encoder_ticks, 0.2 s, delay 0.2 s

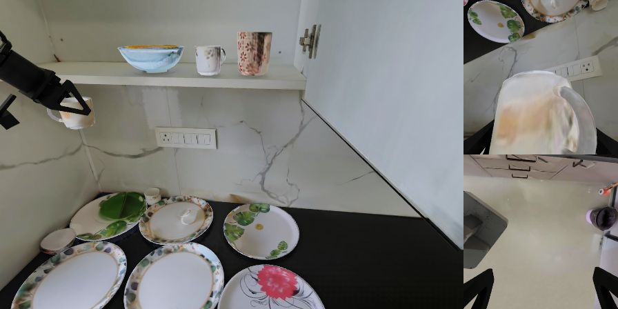R joints -16 -157 -4 139 -129 -47 13, 347 -240 487, 27 -1 -96, 62 -77 18, 89. L joints 42 160 -64 -112 -76 -26 -42, 214 690 565, 67 5 -74, -8 100 -1, 66. Torso joints -240. Base. Head 45 28. Camera 94 77 715, 63 62 -46, 70 -71 0
1864,265,2004,3629,584,1515,2199,89,2522,3874,1324,775,1186,1752,1569,66,-240,0,0,2048,2558,2363

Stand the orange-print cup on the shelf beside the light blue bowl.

1864,265,2004,3629,584,1515,2199,89,2489,3939,1391,873,1247,1640,1520,25,-240,0,0,2048,2557,2363
